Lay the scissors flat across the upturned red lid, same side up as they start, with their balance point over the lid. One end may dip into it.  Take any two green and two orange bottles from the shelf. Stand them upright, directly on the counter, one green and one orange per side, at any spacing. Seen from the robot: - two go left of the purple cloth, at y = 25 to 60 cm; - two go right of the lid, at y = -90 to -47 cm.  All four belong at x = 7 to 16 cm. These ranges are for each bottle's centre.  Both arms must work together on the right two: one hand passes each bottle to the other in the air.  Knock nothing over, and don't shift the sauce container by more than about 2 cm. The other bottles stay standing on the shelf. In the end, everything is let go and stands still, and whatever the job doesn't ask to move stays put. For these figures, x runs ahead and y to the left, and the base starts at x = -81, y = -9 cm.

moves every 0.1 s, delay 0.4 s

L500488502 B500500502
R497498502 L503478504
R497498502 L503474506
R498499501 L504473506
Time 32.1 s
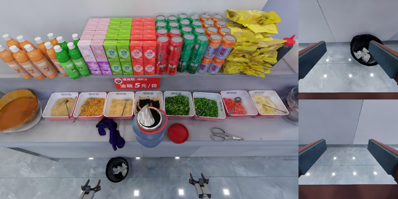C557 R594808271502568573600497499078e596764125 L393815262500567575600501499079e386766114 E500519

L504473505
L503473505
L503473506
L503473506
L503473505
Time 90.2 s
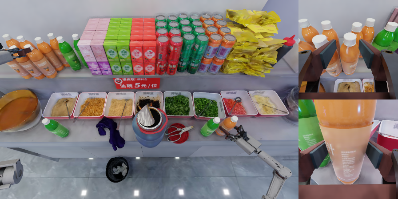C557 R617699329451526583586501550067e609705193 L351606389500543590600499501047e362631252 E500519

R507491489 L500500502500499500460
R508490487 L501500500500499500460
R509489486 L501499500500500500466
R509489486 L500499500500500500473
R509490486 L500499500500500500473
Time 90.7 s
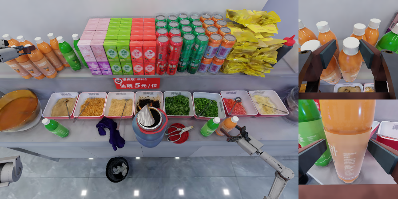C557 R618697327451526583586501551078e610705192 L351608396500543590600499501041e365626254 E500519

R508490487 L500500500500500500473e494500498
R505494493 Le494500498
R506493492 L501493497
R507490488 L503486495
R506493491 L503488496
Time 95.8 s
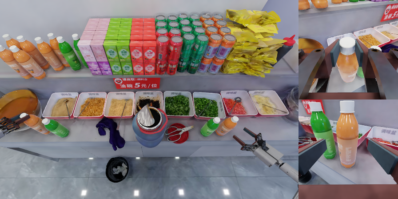C557 R626687314451526583586501550078e617705185 L341664327536543583592499460028e346686204 E500519

L501508499
L501506500
L501505500
L502505500
L502504500
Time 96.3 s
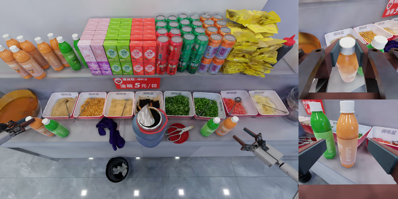C557 R626687314451526583586501550078e617705185 L341671326536543583592499461028e349689201 E500519

L501504500
L501504500
L502502500
hold
hold
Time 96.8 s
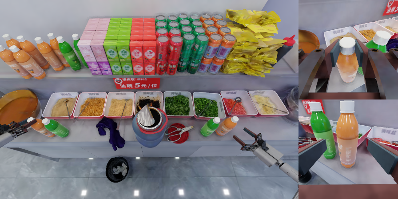C557 R626687314451526583586501550078e617705185 L341674326536543583592499461028e350690200 E500519

hold
hold
L500500500500501500520
L500499500500501500520
L500499500500500500517
hold
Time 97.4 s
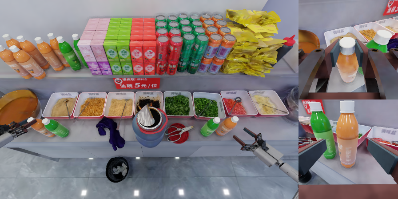C557 R626687314451526583586501550078e617705185 L341674327536543583592499461028e350690200 E500519

hold
hold
hold
L499488498
L498476496
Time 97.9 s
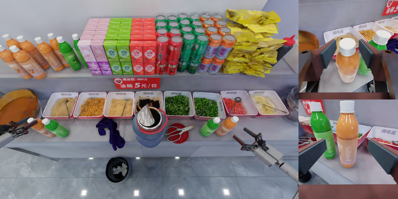C557 R626687314451526583586501550078e617705185 L342674327537542583592499460046e349689200 E500519

L494464488
L490458480
L490465482
L491473484
L495487491
L499496498
hold
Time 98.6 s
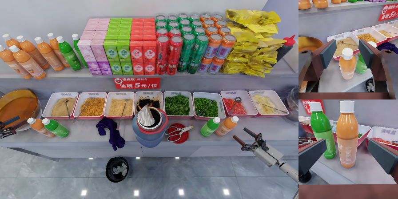C557 R626687314451526583586501550078e617705185 L339659321537542583592499460046e344685201 E500519

hold
hold
hold
hold
hold
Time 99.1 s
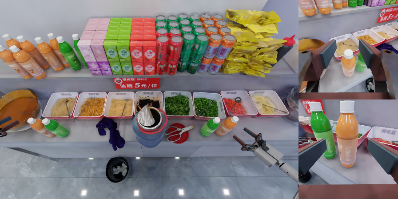C557 R626687314451526583586501550078e617705185 L337654317536542583592500460046e341683201 E500519

hold
hold
hold
hold
hold
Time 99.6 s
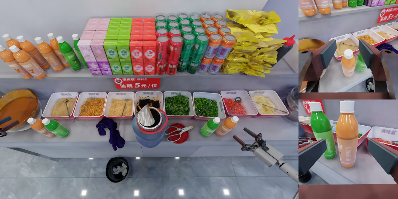C557 R626687314451526583586501550078e617705185 L337654317536542583592500460046e341683201 E500519

hold
hold
hold
hold
hold
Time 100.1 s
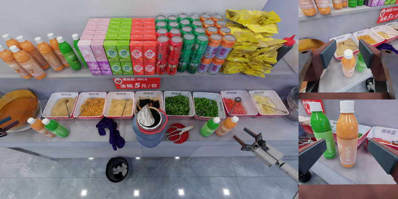C557 R626687314451526583586501550078e617705185 L337654317536542583592500460046e341683201 E500519

done
